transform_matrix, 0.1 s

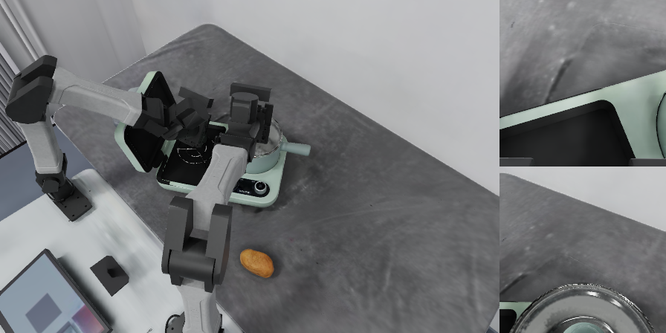R 452 -28 183, 76 45 -48, 51 -86 -1, 52. L 380 114 81, 72 17 -68, 23 -97 -1, 18. Camera -10 -447 918, 41 38 -83, 68 -73 0
right matrix: 0.415 0.506 0.756 0.452 0.234 -0.862 0.449 -0.028 0.879 -0.009 -0.476 0.183; gripper: 0.052
left matrix: 0.659 0.229 0.716 0.380 0.151 -0.973 0.172 0.114 0.737 -0.006 -0.676 0.081; gripper: 0.018

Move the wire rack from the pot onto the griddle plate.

right matrix: 0.368 0.461 0.808 0.452 0.055 -0.878 0.475 -0.037 0.928 -0.130 -0.349 0.247
